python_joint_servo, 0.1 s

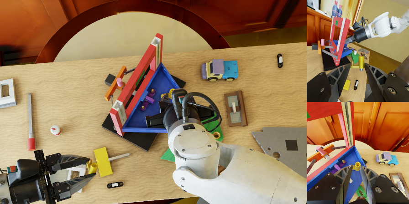R joints -80 -61 27 -95 56 9 -53, 383 -66 166, 73 5 -69, 6 -100 -1, 20. L joints 89 -41 -43 -64 -50 -27 -64, 239 142 193, 17 -96 -21, -91 -24 35, 35. Camera 110 14 1064, 29 -4 -96, -12 -99 0
right.servo_j([-1.403, -1.059, 0.477, -1.656, 0.980, 0.166, -0.933])
right.gripper.move(0.020)
left.servo_j([1.560, -0.723, -0.758, -1.120, -0.871, -0.480, -1.117])
left.gripper.move(0.035)

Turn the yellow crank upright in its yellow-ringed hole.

right.servo_j([-1.432, -1.034, 0.492, -1.796, 1.066, 0.260, -0.995])
right.gripper.move(0.033)
left.gripper.move(0.000)
